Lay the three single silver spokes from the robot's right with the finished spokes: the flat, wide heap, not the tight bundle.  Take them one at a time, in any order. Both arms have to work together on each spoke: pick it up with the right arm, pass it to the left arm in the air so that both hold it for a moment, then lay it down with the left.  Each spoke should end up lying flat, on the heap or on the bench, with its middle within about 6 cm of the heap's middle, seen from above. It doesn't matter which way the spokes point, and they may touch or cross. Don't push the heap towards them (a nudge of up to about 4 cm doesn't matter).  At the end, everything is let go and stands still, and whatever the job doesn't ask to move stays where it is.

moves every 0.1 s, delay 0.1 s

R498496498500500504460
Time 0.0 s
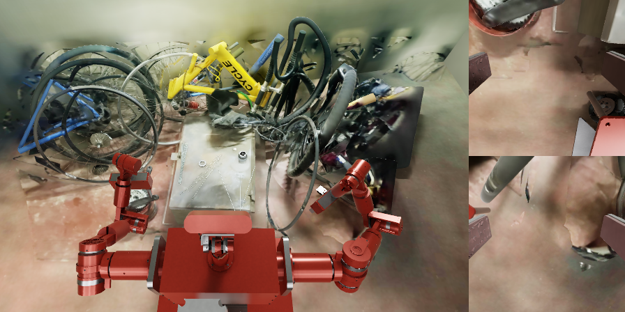C556 R594781375495598519579492561094e635759347 L390802394500600499600500503094e387776352

R496493495500501508460
R492488494501502512460 L500502500
R488484492500503515462
R486481493500504516478e514496488
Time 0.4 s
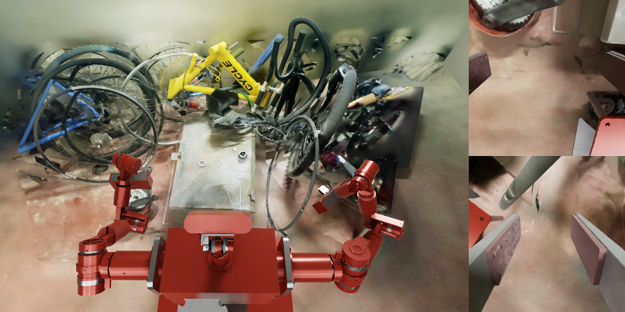C556 R591777374482596521580502560033e637759346 L390802394500600499600500503094e387776352

R484480494500504517500e515496487
R481479495498504517500
R478479497497505516500
R474478499497505516500
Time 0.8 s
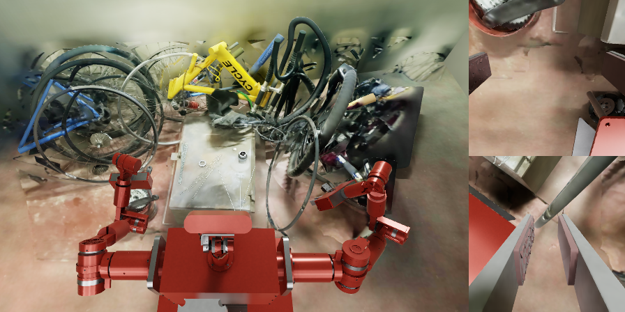C556 R582766372457588522580525554020e639759344 L390802394500600499600500503094e387776352

R472476500497505516500e494500506
R477481501497504512500e495498507
R482486502497503508500
R490493500498502504500
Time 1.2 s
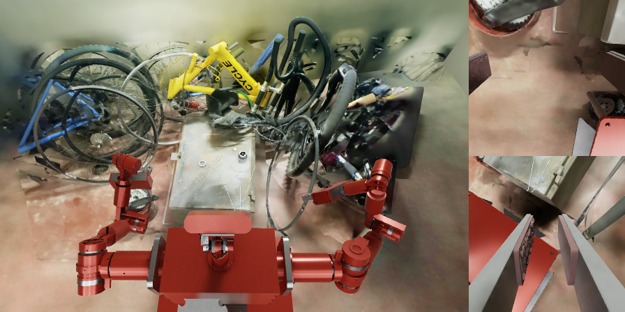C556 R571758373443579522577542548020e636759346 L390802394500600499600500503094e387776352

R498499499
hold
R500502499
R500502499
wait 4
R497500502499500501500e498501501
R489499510497501503500e491503506
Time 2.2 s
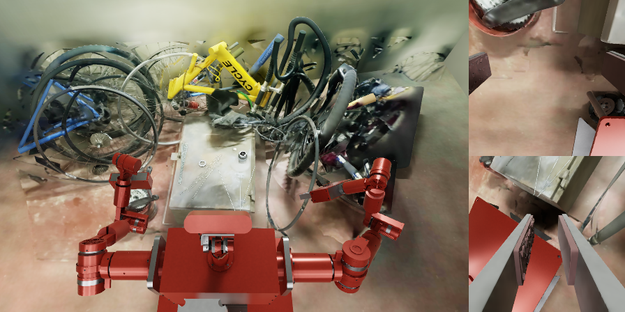C556 R570757373442578522577544547020e633759348 L390802394500600499600500503094e387776352

R477500520495501506500e482505511
R466502529493501507500e474507515
R456507537490503507500e465507519
R447515541489503506500e457508520
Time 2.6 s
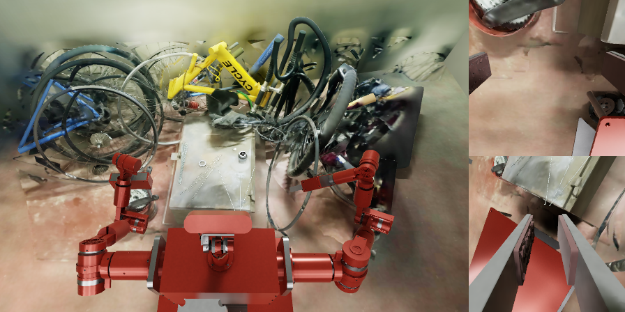C556 R559758383436575517574554540020e625761353 L390802394500600499600500503094e387776352

R439527542488503503500e450508520
R433538538487503498500e444505518
R430550532488502493500e440502516
R430560523491501488500e438501511
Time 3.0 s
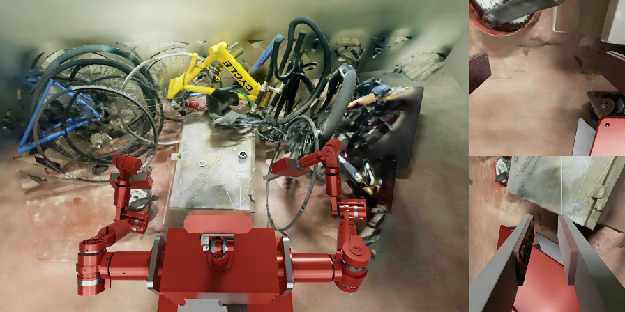C556 R532771401436576506575561525020e603764360 L390802394500600499600500503094e387776352

R436567513494500484500e438499506
R444569504497498481500e439497501
R455568497499496479500e442495497
R466562494502494479500e447494493
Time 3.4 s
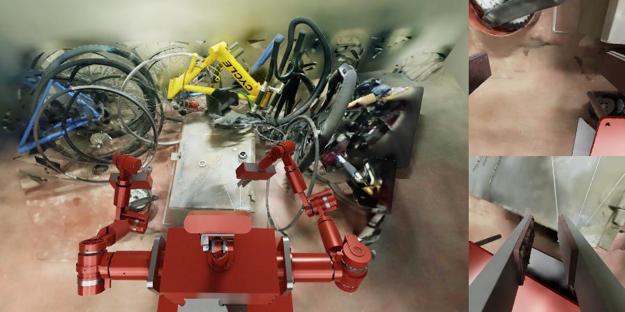C556 R506801406457590499588542522020e577763362 L390802394500600499600500503094e387776352

R476553493505493479500e453494491
R484541493506493481500e460494489
R492531495506494484500e468495490
R496521497505495489500e478497492
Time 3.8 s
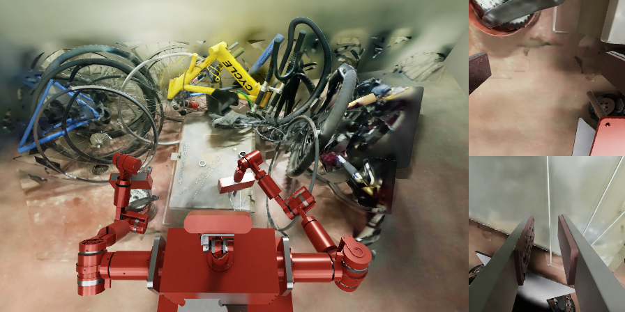C556 R497822404486599503594512532020e558760359 L390802394500600499600500503094e387776352

R498511498503497494500e488499495
R499503499e495499498
hold
hold
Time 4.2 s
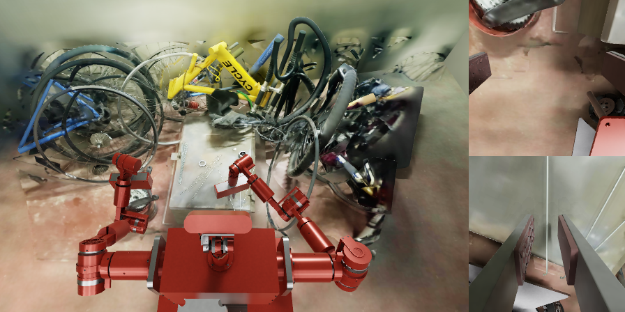C556 R497826403494600507593503536020e553759357 L390802394500600499600500503094e387776352

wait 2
R500501500
R500502500500500499500
R500503500
R499502499499500499500
R500502500
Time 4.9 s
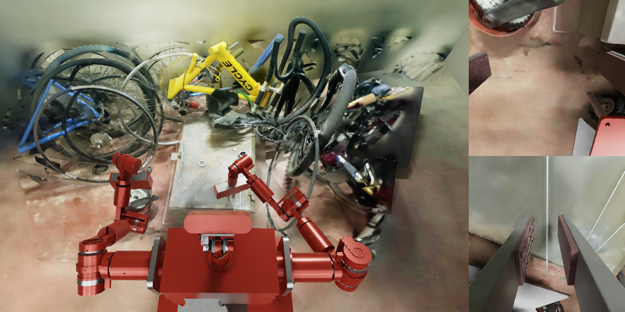C556 R497827403495600506593502535020e552759357 L390802394500600499600500503094e387776352

R499502500500500499500
R500502500
R500502500499500499500
R500503500
